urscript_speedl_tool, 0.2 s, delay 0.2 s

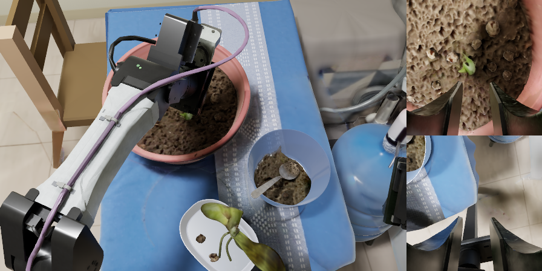R 306 617 166, 9 87 47, 98 0 -19, 31. L -40 654 404, 24 80 55, 91 2 -42, 31. Camera 824, -2 90 44, 100 2 0

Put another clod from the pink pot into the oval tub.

speedl(in_tool([0.000, 0.000, 0.000, 0.00, 0.00, 0.00]), a=5) # right
rq_move(165) # right
speedl(in_tool([-0.039, -0.093, 0.104, 0.00, -0.22, -0.03]), a=5) # left
rq_move(164) # left
